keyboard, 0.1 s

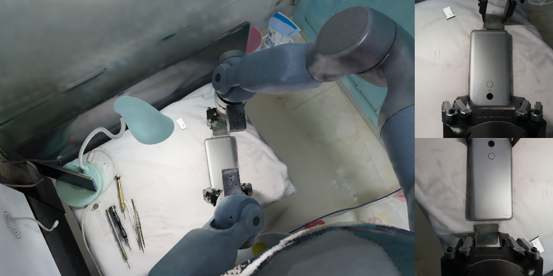R 35 1218 410, -10 100 -3, -99 -10 -12, 39. L 47 1229 251, -6 91 40, 99 0 13, 77. Camera 1305, 0 95 30, 100 0 0

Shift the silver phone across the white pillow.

R> d3 l1 x15 L> x22
